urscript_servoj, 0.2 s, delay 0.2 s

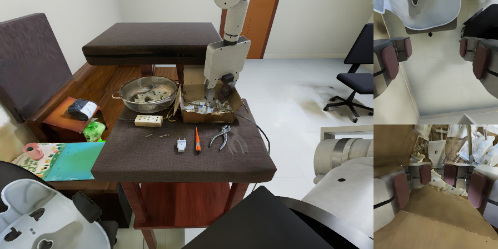R joints 50 60 118 82 128 -65 32, 534 -537 29, 19 -10 -98, 18 98 -7, 23. L joints -151 -73 113 -106 -71 149 -24, 443 441 -26, -6 -1 -100, -65 -76 5, 102. Torso joints 215. Base. Head -35 40. Camera 48 -35 475, 63 -43 -65, -57 -82 0
servoj([0.8747, 1.0402, 2.0576, 1.4370, 2.2259, -1.1398, 0.5545]) # right
rq_move(196) # right
servoj([-2.6348, -1.2758, 1.9759, -1.8569, -1.2318, 2.6019, -0.4204]) # left
rq_move(0) # left
set_torso([0.215])
set_base([0.000, 0.000, 0.0000])
set_head([-0.6107, 0.6965])

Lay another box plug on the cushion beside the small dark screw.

servoj([0.9151, 1.0515, 2.1025, 1.3756, 2.2562, -1.2537, 0.5272]) # right
